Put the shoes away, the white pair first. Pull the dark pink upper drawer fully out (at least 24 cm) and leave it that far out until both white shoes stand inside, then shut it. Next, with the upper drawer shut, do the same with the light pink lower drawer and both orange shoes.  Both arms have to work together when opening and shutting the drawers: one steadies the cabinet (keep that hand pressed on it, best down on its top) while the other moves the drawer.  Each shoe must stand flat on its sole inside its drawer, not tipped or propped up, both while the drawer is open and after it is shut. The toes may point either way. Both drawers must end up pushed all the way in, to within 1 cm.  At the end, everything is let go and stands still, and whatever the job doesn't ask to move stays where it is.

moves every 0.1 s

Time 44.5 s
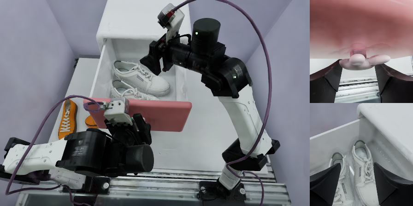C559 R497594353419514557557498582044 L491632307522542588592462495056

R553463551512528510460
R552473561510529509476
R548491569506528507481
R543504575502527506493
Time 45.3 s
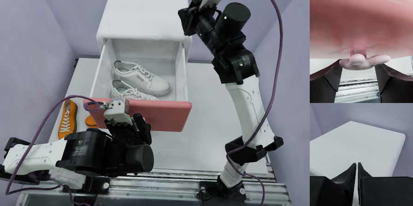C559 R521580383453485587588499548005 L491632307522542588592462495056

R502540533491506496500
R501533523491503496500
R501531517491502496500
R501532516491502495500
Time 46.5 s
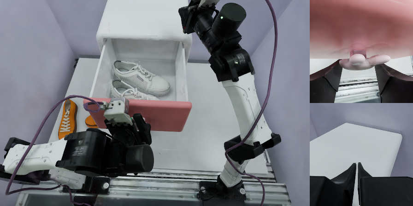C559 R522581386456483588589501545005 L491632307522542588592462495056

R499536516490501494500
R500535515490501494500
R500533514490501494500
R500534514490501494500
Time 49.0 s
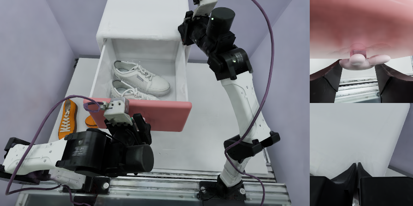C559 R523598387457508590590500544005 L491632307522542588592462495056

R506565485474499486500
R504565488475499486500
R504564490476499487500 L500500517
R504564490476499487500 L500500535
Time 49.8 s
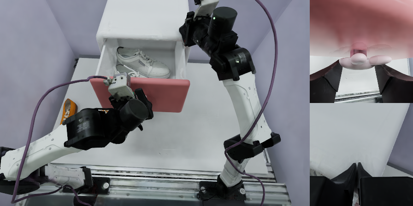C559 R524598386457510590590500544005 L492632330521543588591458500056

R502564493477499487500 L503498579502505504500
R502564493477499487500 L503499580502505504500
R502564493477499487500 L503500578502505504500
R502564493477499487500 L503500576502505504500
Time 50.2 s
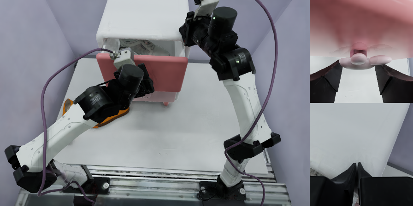C559 R524598386457510589590500544005 L492632354521543588591458500056

R502564493477499487500 L503500565501505504500
R502564493477499487500 L504501556501505504500
R502564493477499487500 L504501543501505504500
R502564493477499487500 L504501534501505504500
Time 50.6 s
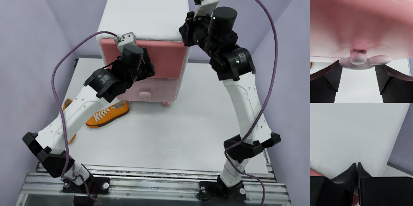C559 R524598386457510589590500544005 L492632369520543588591458500056

R502564493477499487500 L504501521501505504500
R502564493477499487500 L504501518502504503500
R502564493477499487500 L504501518503503502500
R502564493477499487500 L504501518503503502500
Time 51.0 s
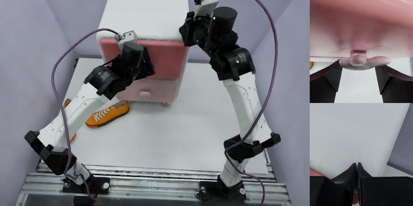C559 R524598386457510590590500544005 L492632370521545587591459499056

R502564493477499487500 L504501518503503502523
R502564493477499487500 L504501518503503502523
R502564493477499487500 L504499516504502501518
R502564493477499487500 L504488510506502498500
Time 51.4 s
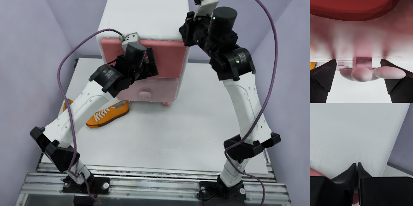C559 R524598386457510590590500544005 L493637372520549585593464499078

R502564493477499487500 L503483508507502497500
R502564493477499487500 L503483508507502496500
R502564493477499487500 L503482508507502496500
R500551496482499490500 L499476493506502496500
R499538499488499493500 L496469478506502496500
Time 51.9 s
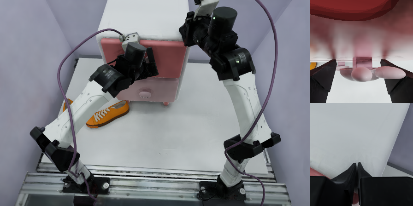C559 R524598386457510590590500544005 L492637372520549585594465499078

R497519503495499497500 L490466463506504497500
R495502508502499501500 L484465452506505498500
R494491510507499503500 L473483450504513502500
R493478511511499505500 L464503454502521507500
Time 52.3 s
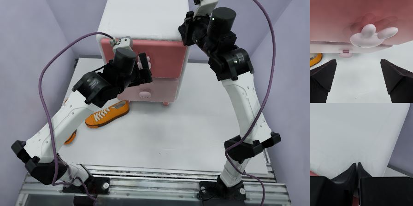C559 R524598387457508590590500544005 L488632361522548585594465495078

R493473510512499506500 L459531467500529512511
R495470507513499506500 L458543479500534514511
R497475503510499504500 L464550489503538513509
R499479499507499503500 L472549496506543510500
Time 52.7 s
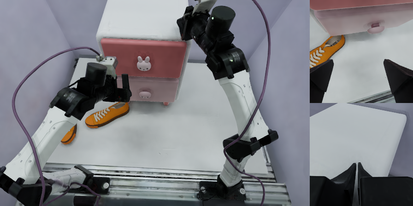C559 R522593390456497590590500544005 L465653351530563572595480477089

R500486498504499502500 L477547503511545507500
R500490498503499501500 L479544508514546505500
R500492498 L481543514518545502500
R500493498 L482544519521545501500
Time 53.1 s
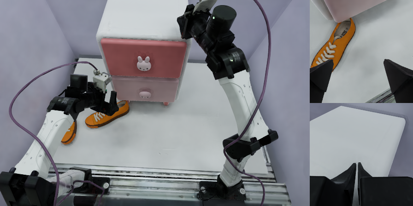C559 R522591390457495590590500544005 L452675350546568557585485450089

R500494498 L485548527522543499500
R500495498 L488551532523541497500
R500495498 L495543535524537496500
R500496498 L500534536525533495500
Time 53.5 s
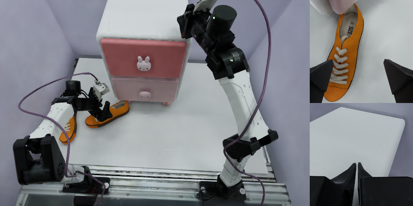C559 R522591390457495590590500544005 L444697356562566544567486427089

R500496498 L506519533524527495500
R499496498 L508510529523522494500
R499496498 L508496523520516494500
R500496498 L507487519517511494500
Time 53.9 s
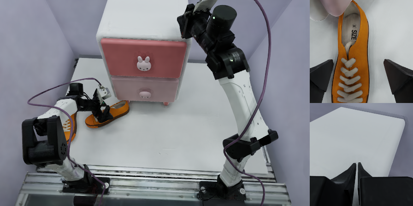C559 R522591390457495590590500544005 L445706360570561538553492416089

R500496498 L506482516515508495500
R499496498 L505481514513506494500
R500496498 L505482514511505494500
R500496498 L505482513511504494500
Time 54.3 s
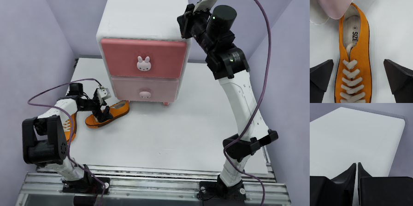C559 R522591390457495590590500544005 L445706361570560538551494414089

R500496498 L505483513510504494500
R500496498 L505483513510504494500
R500496498 L505483512510504494500
R500496498 L505483512510504494500
R500496498 L505483512510504494500
R500496498 L505483512509504494500
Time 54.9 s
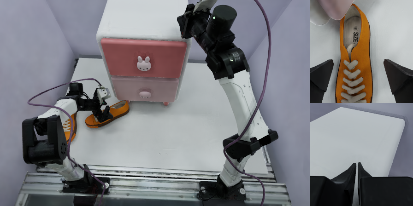C559 R522591390457495590590500543005 L445705361571559538551495414089

R500496498 L505483511509504494500
R500496498 L505485510508504495500
R500497498 L505485510508504495500
R499498499 L504486510508503495500
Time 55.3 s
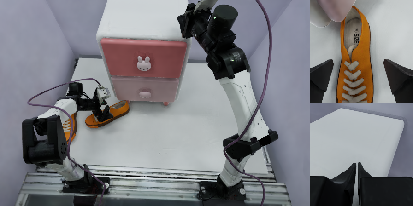C559 R522590390457494590590500543005 L445705361571558539550496414089

L504486510508503495500
L504486509507503495500
L504487508506503495500
R499502500 L504487508506503496500
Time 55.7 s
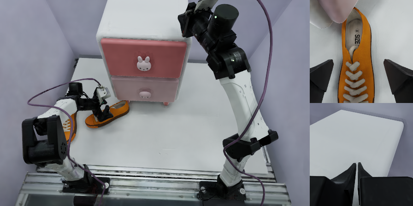C559 R522589390457493590590500543005 L445704362572558539550497414089

R499503500 L504487508506503496500
R499503500 L505487508506503496500
R499503500 L505487508506503496500
R499503500 L504487508506503496500
R499503500 L504487508506503496500
R499503499 L504498509506503496500
R499503499 L504510510506502496500
R499503500 L504520510505502496500
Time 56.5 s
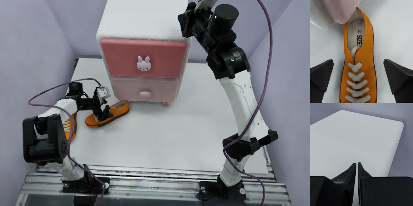C559 R522589390457493590590500543005 L445706363571557540550498414089

R499503500 L505528508504502495500
R499503500 L505525506503502495500
R499503500 L505517507505502496500
R499503500 L505506507505502496500
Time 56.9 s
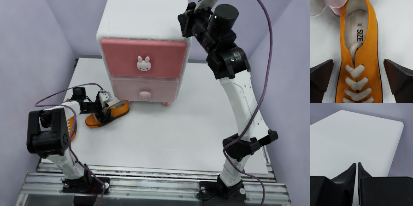C559 R522589390457493590590500543005 L445716364572558539550497414089

R499503500 L505499506505502496500
R499503500 L505496505504502496460
R499503500 L506496503503502495460
R499503500 L506496502503502496460
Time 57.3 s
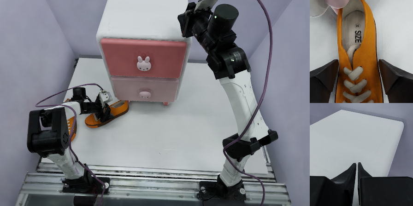C559 R522589390457493590590500544005 L445716365572557540550498414070

R499503500 L505496502503502496460
L505497502503502496460
L505497502503502496460
L505497502503502496460
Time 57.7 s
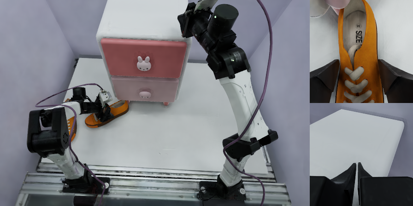C559 R522589390456493590590500544005 L445716365572557540550498414068

L507495491502503497490
L508492481501504498490
L508487467501504499490
L509482454499503499490
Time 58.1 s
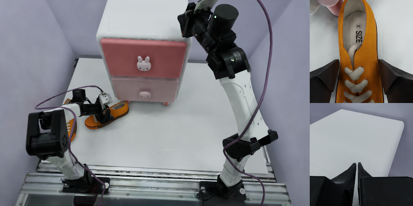C559 R522589390456493590590500544005 L446716360572557540549498413068

L502467445497496502490
L493453446497488505490
L478452461497478508490
L468462474495471507490
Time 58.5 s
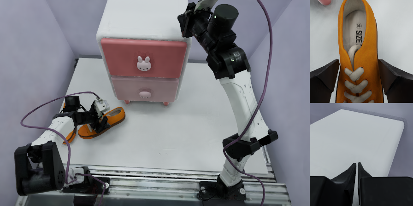C559 R522589390456493590590500544005 L443703346563562547558502419068

L459481490493466506490
L454496499493463504490
L453497518499462502490
L453491536507462501490
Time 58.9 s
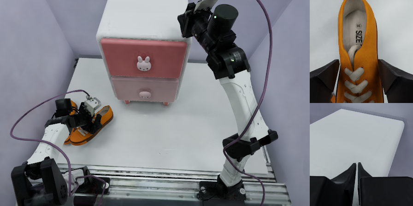C559 R522590390456494590590500544005 L430703344541570558582500443068

L464493561516466497490
L475500578522470493490
L486517569520479492490
L494523557519487492490
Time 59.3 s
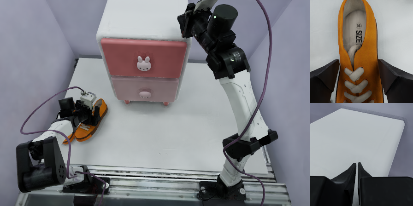C559 R522590390456494590590500544005 L424714356527567569594497467068

L497510543519493496490
L497500536519496499490
L500500500500500500490
L500500500500500500490
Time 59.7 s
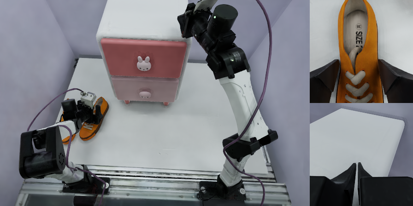C559 R522590390456494590590500544005 L424717361527561574595494470068

L498496492497500501490
L499497493497500501490
L500497493497501501490
L500497494
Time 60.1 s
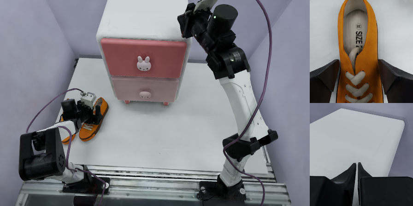C559 R522590390456494590590500544005 L424716360527562573595494470068

L499497496
L499497497
L499497497
L499497497498500501522
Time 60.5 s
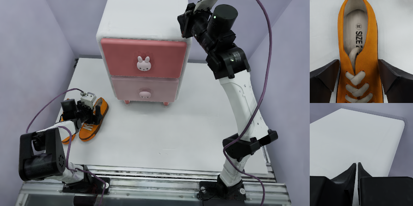C559 R522590390456494590590500544005 L424716360527562573595494470068

L499497497498500501522
L499497497498500501521
L499495499
L498492503
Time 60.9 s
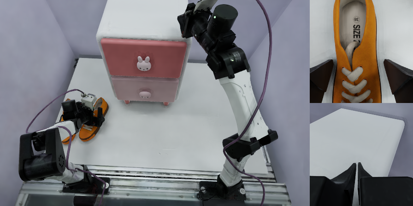C559 R522590390456494590590500544005 L425718357528566570595491471089

L497491505504501502500
L497489507504501502500
R498494483500501501500 L496472507505501502500
R497489466500502502500 L495456508505500502500
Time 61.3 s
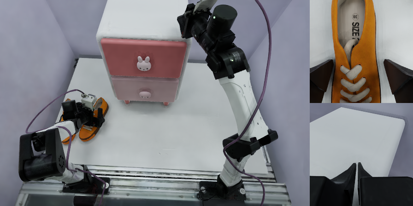C559 R522592390456496590590500544005 L425717356528567569595491470089

R493490441498505504540 L497430512507500502500
R491483418498507507540 L500414516510500501500
R490495414496510510540 L507411513510500500500
R492512425493513511540 L515416507508500498500
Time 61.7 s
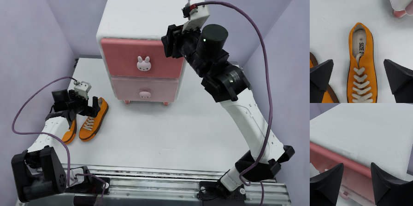C559 R513594366456501590590503544056 L424693362526558577595498470089

R491542453488516511536 L520420503507500497500
R486561475486518510520 L521419501507499496500
R482573491486519510500 L520416500509498496460
R482574495488519510500 L519414499510497496460
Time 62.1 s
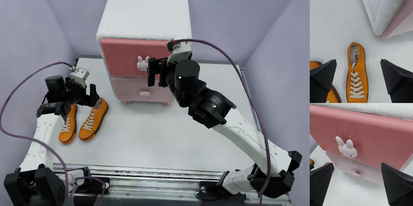C559 R505617355465516593594509533083 L430668363528551582595499468065

R484567498491519513500 L520413499511497496460
R485562500493519515500 L520414498511497496460
R484563505495519516500 L520414498512497495461
R481570507495518515500 L519414497512497495476
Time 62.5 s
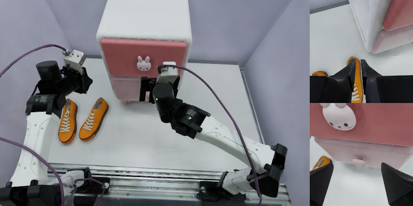C559 R500642353478523595597517519083 L436642364529539587595500468008

R481574509496517514500 L519413499513497495500
R482573510497517514500 L519414501513497495500
R484561511499515514500 L519419507513497494500
R486551512500514514500 L519423511512496493500
